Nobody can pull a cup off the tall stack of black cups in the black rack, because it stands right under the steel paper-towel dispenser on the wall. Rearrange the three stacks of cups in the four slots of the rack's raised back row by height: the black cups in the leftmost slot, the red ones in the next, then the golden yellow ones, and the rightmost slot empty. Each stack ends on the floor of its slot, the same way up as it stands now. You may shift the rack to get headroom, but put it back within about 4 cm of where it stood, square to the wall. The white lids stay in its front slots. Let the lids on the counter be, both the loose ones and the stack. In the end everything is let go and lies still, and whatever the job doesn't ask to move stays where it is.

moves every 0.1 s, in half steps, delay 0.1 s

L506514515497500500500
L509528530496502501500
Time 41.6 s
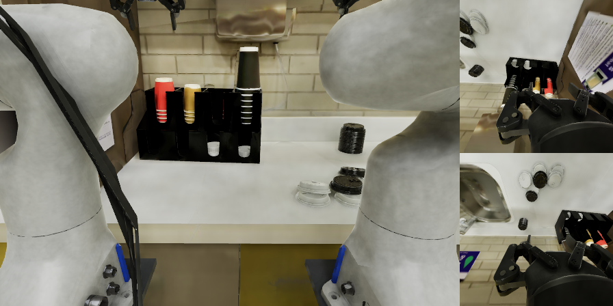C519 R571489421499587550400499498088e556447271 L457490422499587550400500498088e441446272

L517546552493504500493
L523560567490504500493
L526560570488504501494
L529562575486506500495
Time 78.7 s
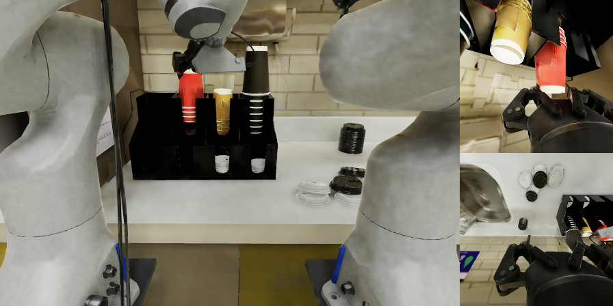C519 R571489421499587550400499498088e556447271 L466520474459560568414499449059e492438326

L502546506
L503542508
L505522507
L506506508
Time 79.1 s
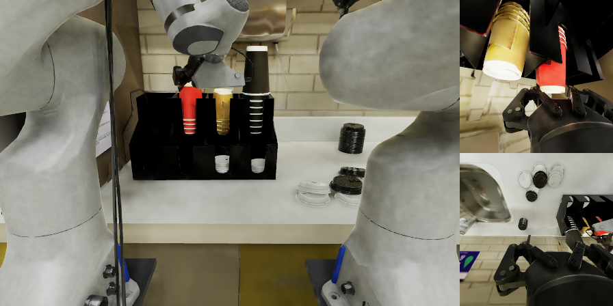C519 R571489421499587550400499498088e556447271 L466526474458559569414499449059e497441329

L510508503502500499524
L508508501499500498524
L508508501499500498524
L508504501500500497517
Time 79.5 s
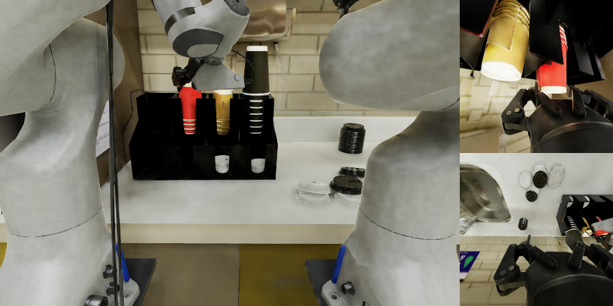C519 R571489421499587550400499498088e556447271 L466527474458559569414498449073e498442329

L510498503500500497509
L510496503
L508494504
L508494504
L508494504
L511494505
L511494505
L511494505
L515478494
L523462484
L529440469
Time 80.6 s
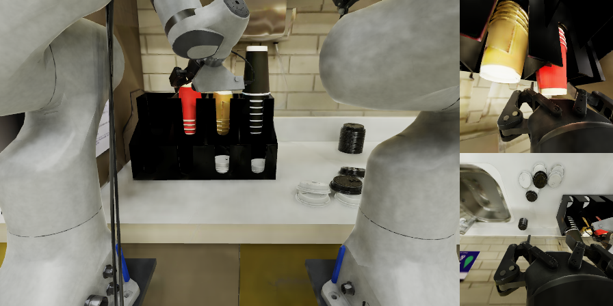C519 R571489421499587550400499498088e556447271 L466527474458558569414499449082e498442327

L533426454
L540424442496502498500
L547428435494506499500
L559444438494516499500
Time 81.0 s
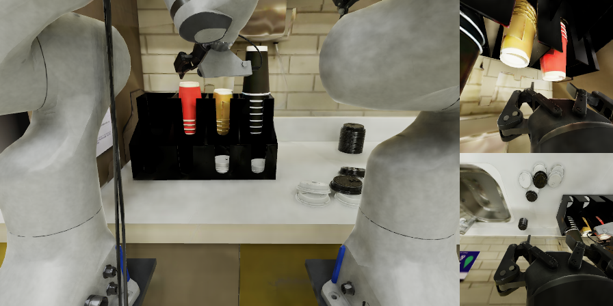C519 R571489421499587550400499498088e556447271 L472514469459556572414501450082e493440318

L567458442496524501500
L559474452496524501500
L563480457498528501500
L571480462500532503500
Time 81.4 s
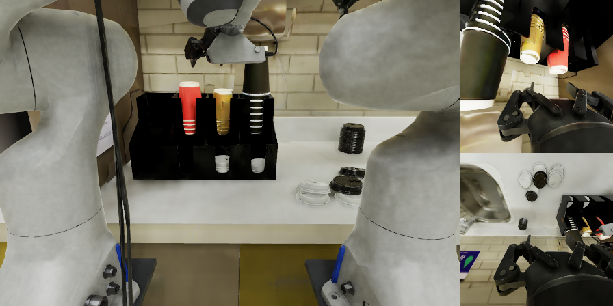C519 R571489421499587550400499498088e556447271 L483508463468556577408502460082e487438308

L564482466502530503500
L567478467502534503500
L572476466503536505500
L563476467503532505500
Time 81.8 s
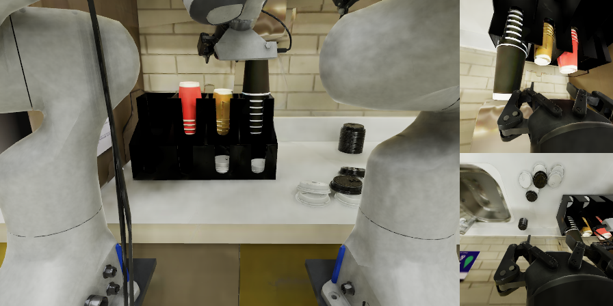C519 R571489421499587550400499498088e556447271 L495505460481553582403502476082e484438303

L567476467503534505505
L573476468505536504505
L565478471503534505500
L565492495503526505500
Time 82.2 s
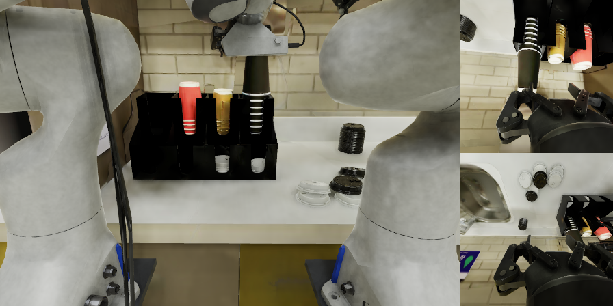C519 R571489421499587550400499498088e556447271 L507501456494550586400502492087e482438300

L566504517502520506500
L566512534499516506500
L557522555499510506500
L545530569498506501500
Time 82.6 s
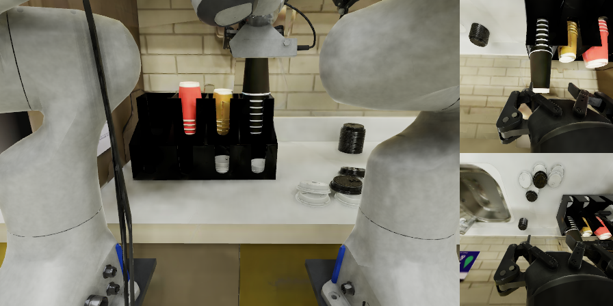C519 R571489421499587550400499498088e556447271 L515502458500549587400500500087e485439303

L531524557
L521524554
L517522547
L517516537
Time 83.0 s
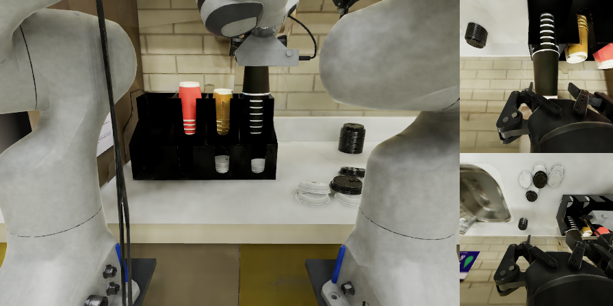C519 R571489421499587550400499498088e556447271 L517507465500549587400499501087e492440311

L516516536
L514512534
L515510531
L514508530
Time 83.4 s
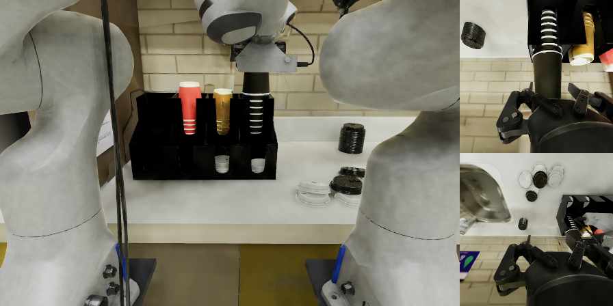C519 R571489421499587550400499498088e556447271 L518511469500550587400499501087e495441316

L513504525
L515502524
L514502522
L514502522
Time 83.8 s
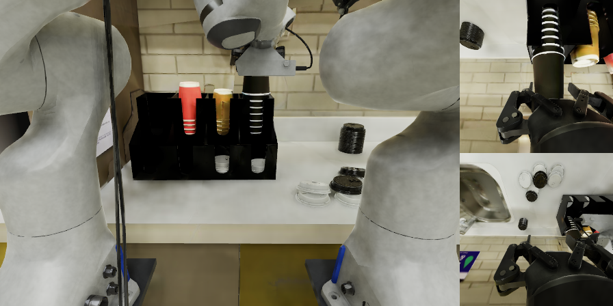C519 R571489421499587550400499498088e556447271 L518513472501550587400499501087e497442320

L512500523
L511496519
L510492515
L513488511
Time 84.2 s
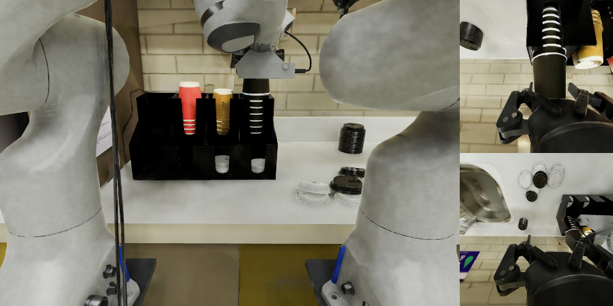C519 R571489421499587550400499498088e556447271 L518515474501551586400499501087e498443322

L513488508
L510490507
L507492507
L505492507
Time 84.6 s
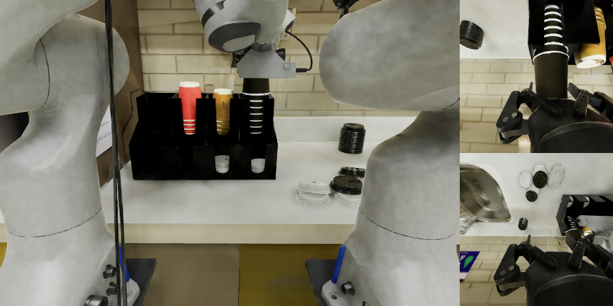C519 R571489421499587550400499498088e556447271 L519514474501550586400500502087e498443322

L505492507
L506492505
L506492505
L506492505
L506492505
L506494505
L503494505
L502496503
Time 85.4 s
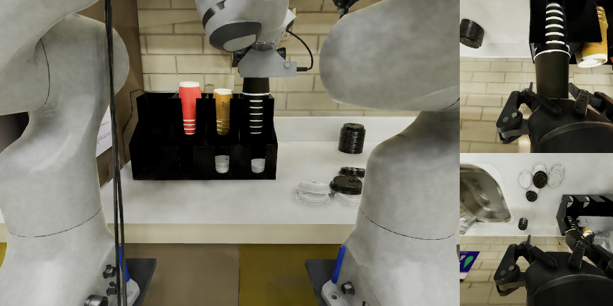C519 R571489421499587550400499498088e556447271 L519513474502550587400500502087e498443322

hold
hold
L500498503501500502460
L500498503501500502460
L500498503500500503460
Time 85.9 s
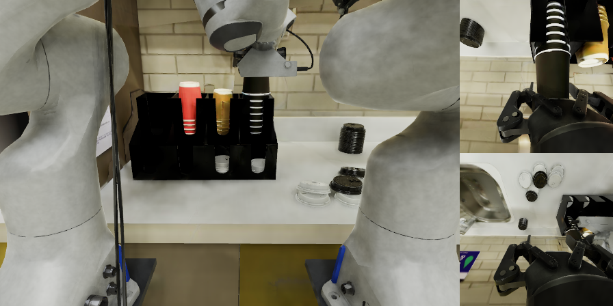C519 R571489421499587550400499498088e556447271 L519513475502550587400501501075e498443322

L500500500500500503460
L500500500500500503460
L500500500500500503460
L500500500500500503460
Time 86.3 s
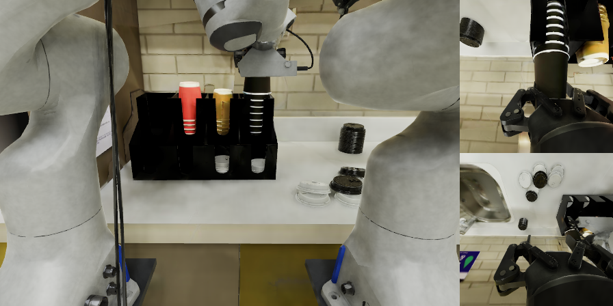C519 R571489421499587550400499498088e556447271 L520513475502550587400501501070e498443322

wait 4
L499480496
L497460492
L497428490
L497400485
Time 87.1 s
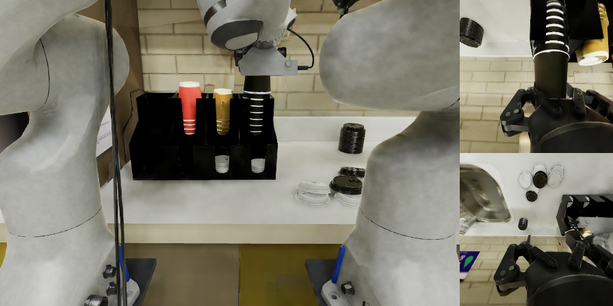C519 R571489421499587550400499498088e556447271 L520510474500549587400499501070e496441321

L495384486
L495384489495502496490
L493394490493502497490
L493402493492504499490
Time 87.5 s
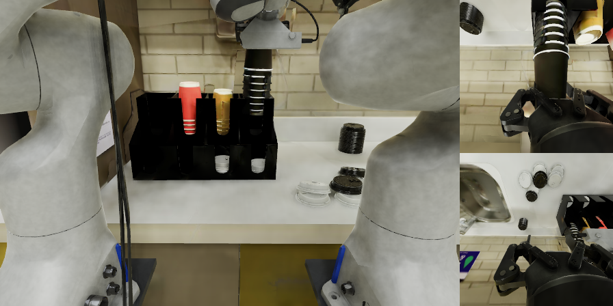C519 R571489421499587550400499498088e556447271 L520491473500546589400499500070e488436316

L494404495492504499490
L495404496492504499490
L474424481492498499490
L452444468492494496490
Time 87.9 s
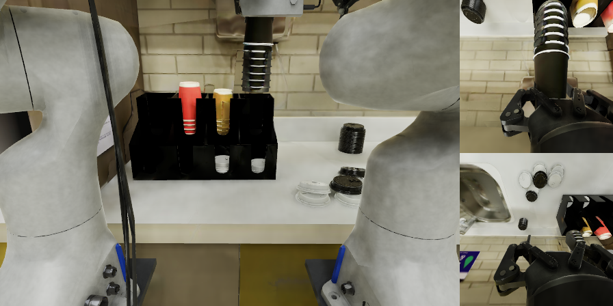C519 R571489421499587550400499498088e556447271 L519474473500547589400500500070e478431312

L442464460493490497490
L426480455495488496490
L412490450496484498490
L399494445497482500490
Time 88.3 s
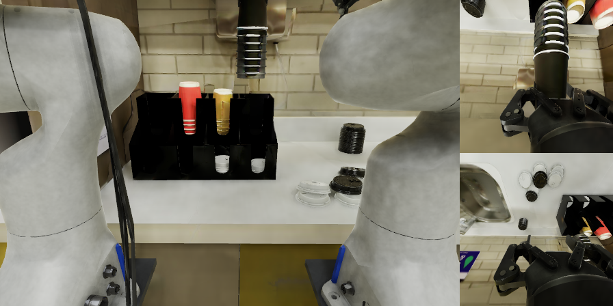C519 R571489421499587550400499498088e556447271 L512467469497548588400502495070e472430307

L389496452498480501490
L385498460498480501490
L382502466498480501490
L381506475497480500490
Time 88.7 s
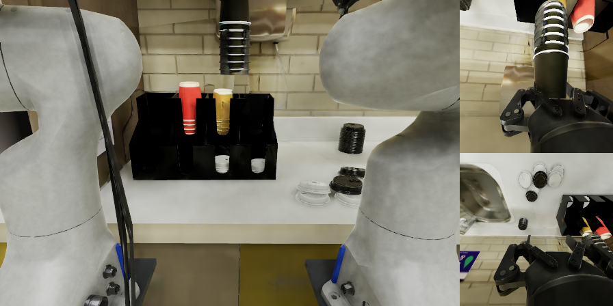C519 R571489421499587550400499498088e556447271 L498465465488548587401502485070e470432300

L382510479497480500490
L384512482497480500490
L385512484497480500490
L382512486497480500490
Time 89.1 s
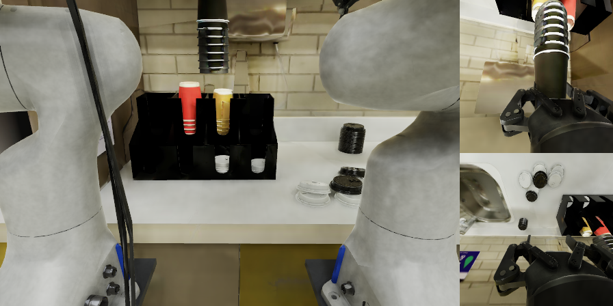C519 R571489421499587550400499498088e556447271 L483464463480548585403503475070e470433297

L380510487498480501490
L379510493497480502490
L382512496497478502490
L386514498497480502490
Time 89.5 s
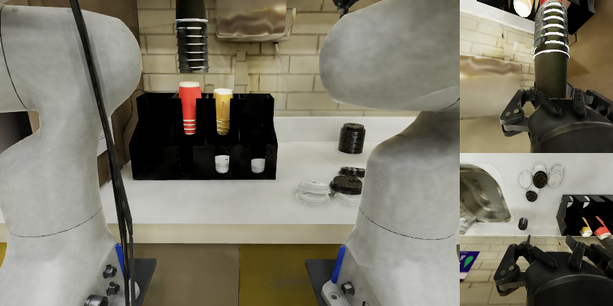C519 R571489421499587550400499498088e556447271 L467464464471548583406503465070e472434297

L390522508497478502490
L394528517497478502490
L405530522498480501490
L421536527498484501490
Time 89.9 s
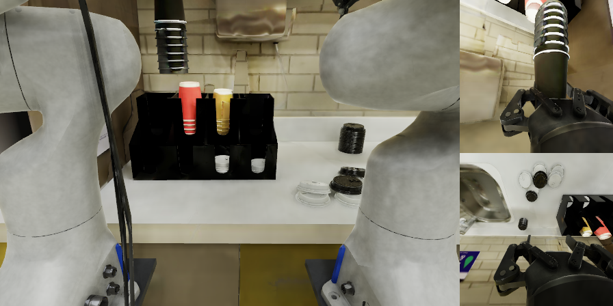C519 R571489421499587550400499498088e556447271 L452465465462548579411502455070e476434300

L441536530500488500490
L455534530500490500490
L464530528500492497490
L471524525500494497490
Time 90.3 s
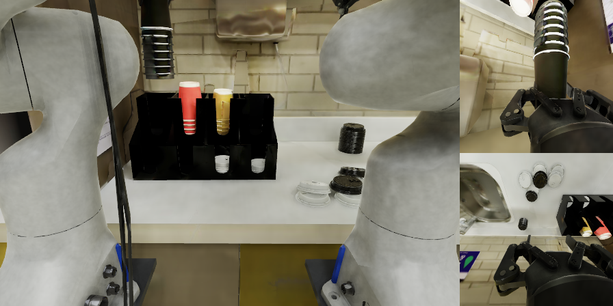C519 R571489421499587550400499498088e556447271 L444469468456549575414501449070e479434305

L481516521
L488516518
L492520516
L492524513
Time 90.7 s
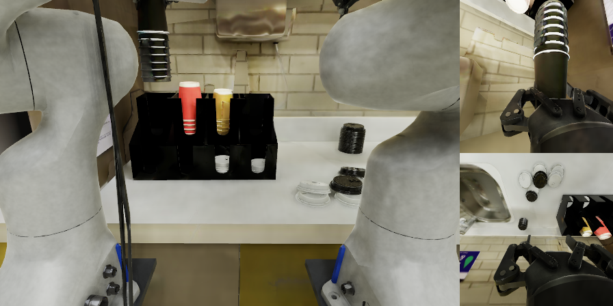C519 R571489421499587550400499498088e556447271 L442471470455549575415501448070e480433308

L491528511
L491530509502498499490
L491526509
L493522505
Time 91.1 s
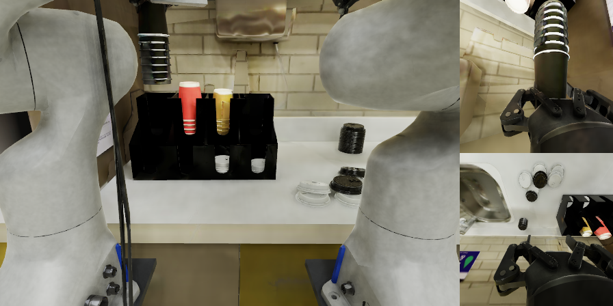C519 R571489421499587550400499498088e556447271 L442473471454549574415501447070e481433310

L492516503
L492512503
L492512503
L492512503
L494512502
L494512502
L494512502
L494512502
L494512502
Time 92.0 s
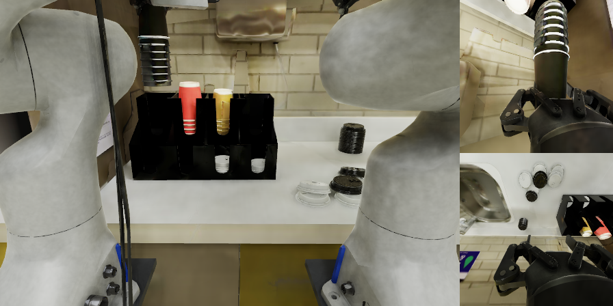C519 R571489421499587550400499498088e556447271 L442474471454549574415501447070e482433311

L493512500
L494510499
L496506498
L497502500
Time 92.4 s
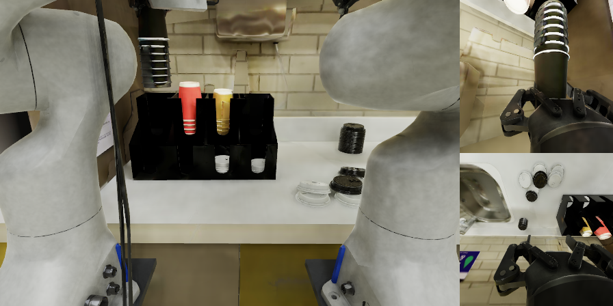C519 R571489421499587550400499498088e556447271 L442475472454549574415502447070e482433311

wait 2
L498508497
L497516495502502499490
L497524495
L495528493503500500490
L497530495
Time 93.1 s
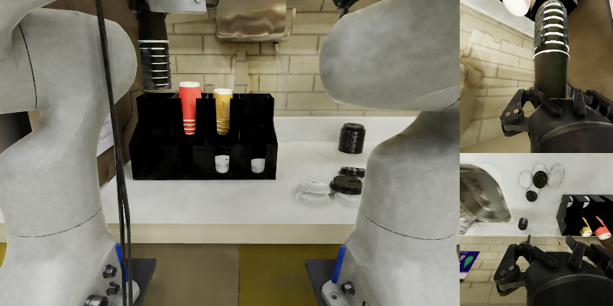C519 R571489421499587550400499498088e556447271 L441477471455549575415503448070e482433312

L498530494
L498532494
L498532494
L497542495
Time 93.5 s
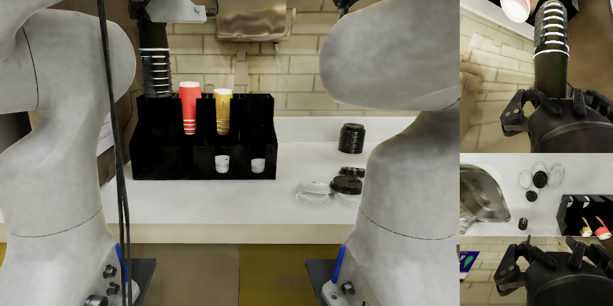C519 R571489421499587550400499498088e556447271 L442483472456549575415503448070e484434314

L496550498
L494560499
L493564500
L493564500
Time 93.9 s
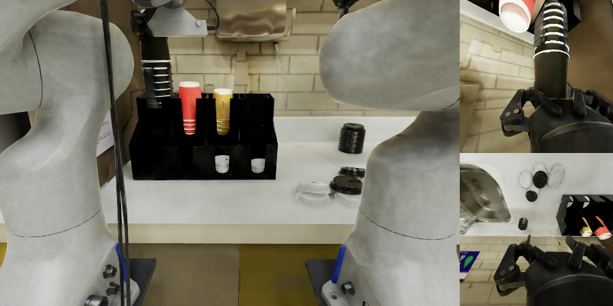C519 R571489421499587550400499498088e556447271 L442493472456549575415503448070e488435318

L493562500
L494558499503498505490
L493556497503498505490
L493552497503498505490
